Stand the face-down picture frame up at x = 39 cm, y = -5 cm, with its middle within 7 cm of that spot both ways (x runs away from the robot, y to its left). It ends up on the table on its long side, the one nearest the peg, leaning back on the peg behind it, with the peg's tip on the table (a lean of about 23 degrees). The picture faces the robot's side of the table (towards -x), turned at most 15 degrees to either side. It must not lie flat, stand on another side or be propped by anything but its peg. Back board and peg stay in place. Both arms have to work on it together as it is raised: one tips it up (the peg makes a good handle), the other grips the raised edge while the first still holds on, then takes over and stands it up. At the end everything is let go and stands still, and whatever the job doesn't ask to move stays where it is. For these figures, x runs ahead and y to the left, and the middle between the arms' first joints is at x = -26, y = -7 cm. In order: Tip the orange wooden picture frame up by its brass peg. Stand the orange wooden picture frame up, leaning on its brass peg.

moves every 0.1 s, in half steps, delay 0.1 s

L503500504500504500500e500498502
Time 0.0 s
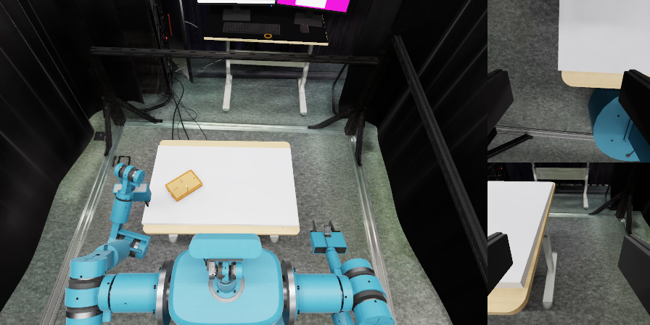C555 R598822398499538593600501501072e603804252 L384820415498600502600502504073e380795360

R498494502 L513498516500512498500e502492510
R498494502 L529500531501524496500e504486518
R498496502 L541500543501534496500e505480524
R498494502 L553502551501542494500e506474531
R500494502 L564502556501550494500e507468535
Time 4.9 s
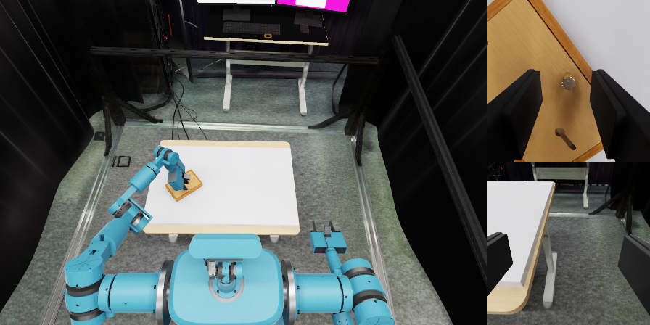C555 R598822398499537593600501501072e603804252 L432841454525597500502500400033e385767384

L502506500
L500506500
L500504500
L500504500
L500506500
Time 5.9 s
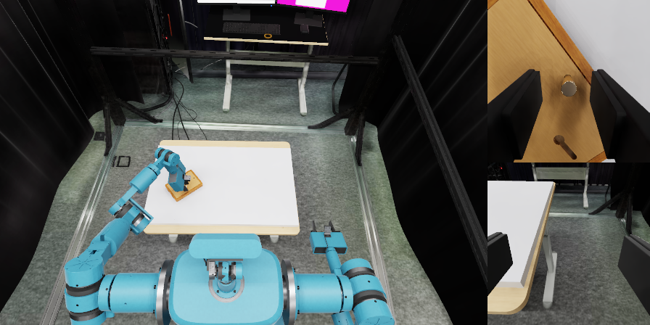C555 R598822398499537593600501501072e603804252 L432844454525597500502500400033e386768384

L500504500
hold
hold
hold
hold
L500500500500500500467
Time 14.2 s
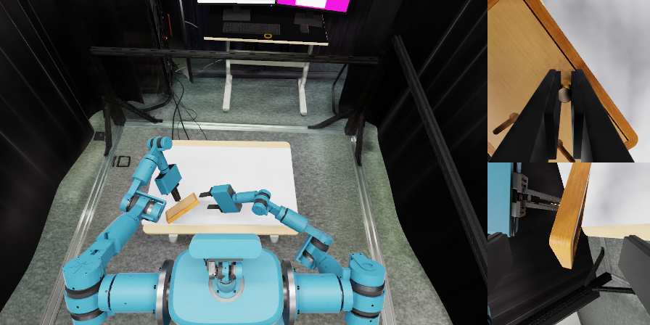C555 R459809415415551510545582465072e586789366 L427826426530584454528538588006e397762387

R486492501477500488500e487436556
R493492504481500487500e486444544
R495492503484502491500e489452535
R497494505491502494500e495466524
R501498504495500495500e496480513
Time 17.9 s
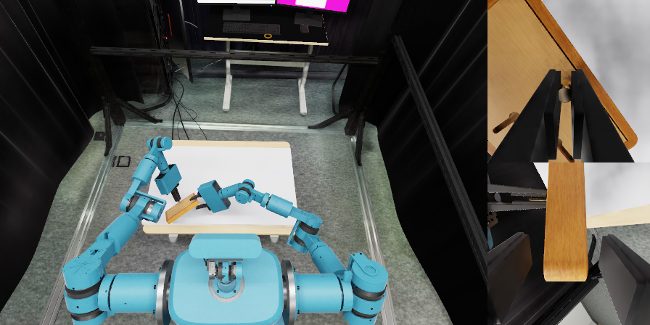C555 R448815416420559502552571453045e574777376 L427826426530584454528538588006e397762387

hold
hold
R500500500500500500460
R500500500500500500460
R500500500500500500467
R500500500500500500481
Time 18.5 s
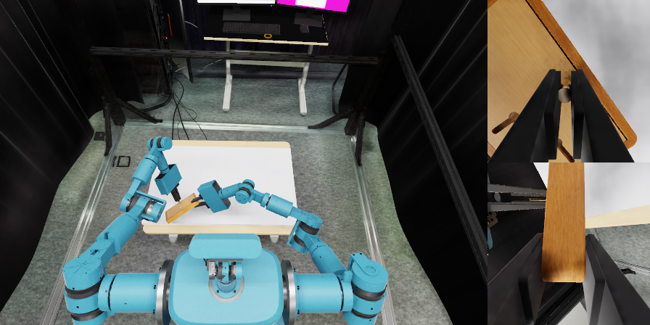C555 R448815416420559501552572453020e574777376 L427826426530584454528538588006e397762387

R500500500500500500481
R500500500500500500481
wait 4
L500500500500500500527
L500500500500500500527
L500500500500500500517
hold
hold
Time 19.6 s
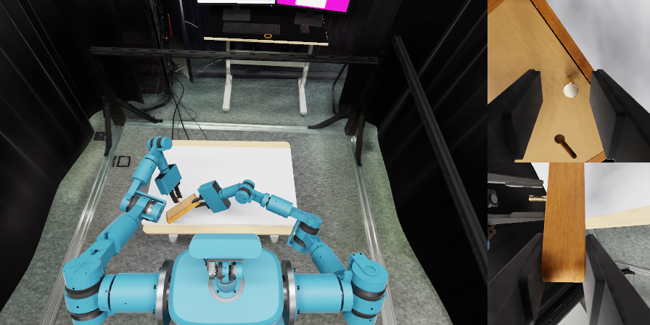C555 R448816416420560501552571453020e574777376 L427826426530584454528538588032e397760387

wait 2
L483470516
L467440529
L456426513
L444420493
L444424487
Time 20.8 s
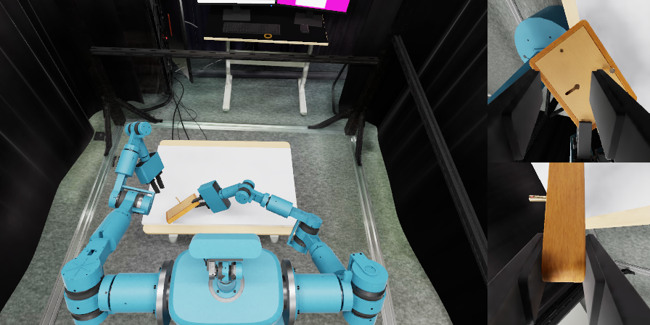C555 R448816416420560501552571453020e574777376 L410802425529583453528539588032e388756389

hold
R516502521491508498490e504500501
R562512573473528495490e516496507
R616524622447552492490e531494512
R662530637425566493490e540490514
R684532622414570497490e544490516
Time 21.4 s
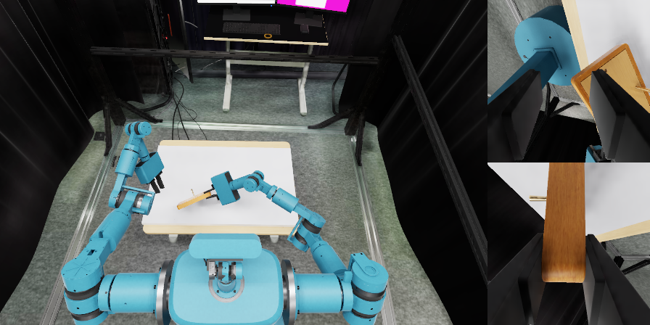C555 R471820437424565504532543415020e579776377 L410802425529583453528539588032e388756389

R679526589409570504490e546490515
R650520547414560509490e543492512
R610510521429544512490e532494508
R563504508459526508490e519496504
R521498504485510505490e509500502
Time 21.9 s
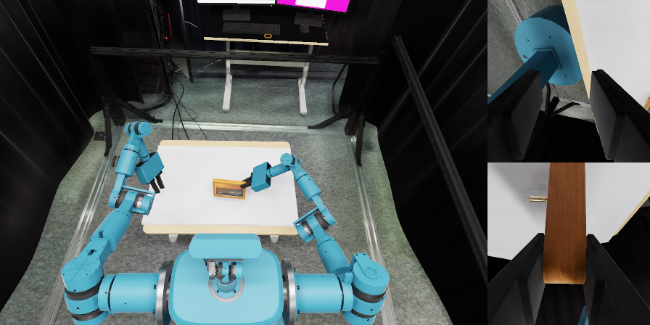C555 R506826449421561497485476404020e588774380 L410802425529583453528539588032e388756389

hold
hold
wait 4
R500502498
R500504500
R500506500
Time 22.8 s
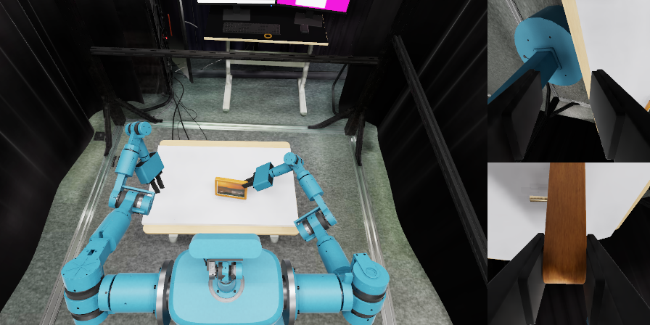C555 R507826449420560496485474405020e588774380 L410802425529583453528539588032e388756389

R500506500
R500504500
R500504500
R500504500
R500506500
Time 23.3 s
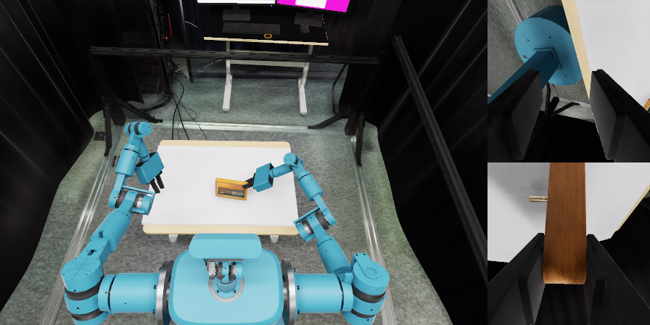C555 R507828449420561496485474405020e588774380 L410802425529583453528539588032e388756389

R498506500
R498504498
R500504498
R500506500
R500506500
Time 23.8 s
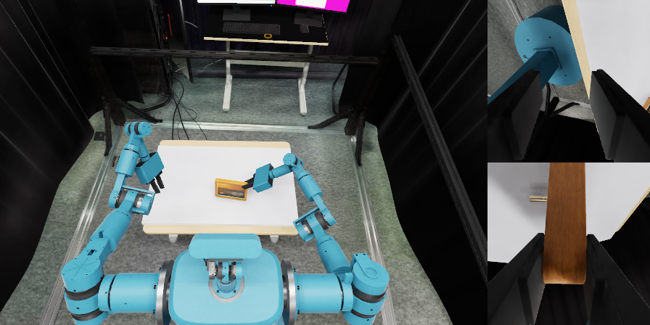C555 R507829449420560496485474405020e587774380 L410802425529583453528539588032e388756389

R500504500
R500500500
R500500500
hold
hold
R500500500500500500540
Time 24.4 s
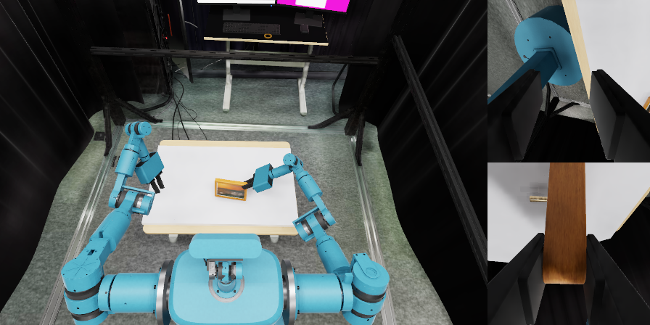C555 R506829449420560496485474405020e587774380 L410802425529583453528539588032e388756389

R500500500500500500540
R500500500500500500540
R500500500500500500528
R500500500500500500512
hold
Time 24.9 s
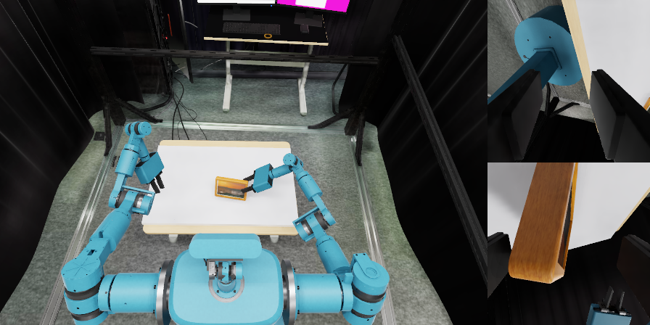C555 R506829449420560496485474405071e588773381 L410802425529583453528539588032e388756389

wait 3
R516468509
R532434518
R544414518
R547408509
R527448505
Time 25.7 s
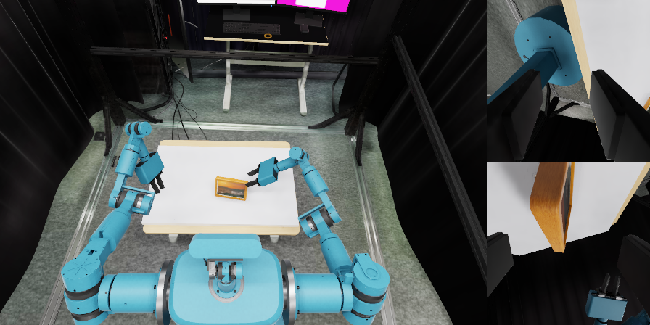C555 R514812451420560496485474405071e593771382 L410802425529583453528539588032e388756389

R509486502
R500500500
hold
hold
hold
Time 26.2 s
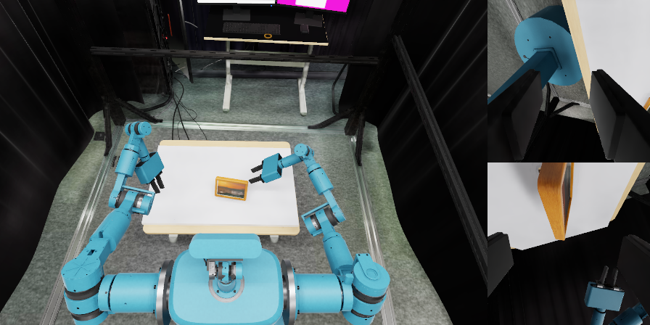C555 R515810452420560497485474405071e596770383 L410802425529583453528539588032e388756389

hold
hold
hold
hold
hold
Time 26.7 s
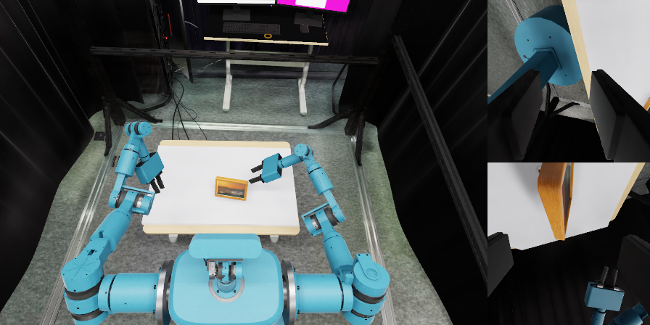C555 R515810452420560497485474405071e596770383 L410802425529583453528539588032e388756389

hold
hold
hold
hold
hold
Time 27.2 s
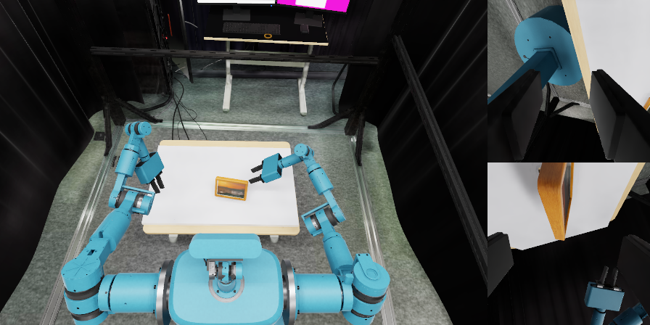C555 R515810452420560497485474405071e596770383 L410802425529583453528539588032e388756389

done
